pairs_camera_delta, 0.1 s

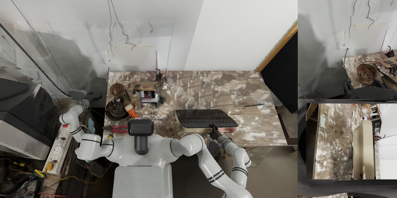R 399 199 1112, -10 -24 97, -4 -97 -24, 56. L -372 -33 1216, 19 -41 89, 97 19 -12, 66. Camera 1267, 0 -49 -87

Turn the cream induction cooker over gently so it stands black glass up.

R: position x=-1 y=+31 z=+12 rotation rx=+7.9 ry=+0.6 rz=+2.4 grip=-20
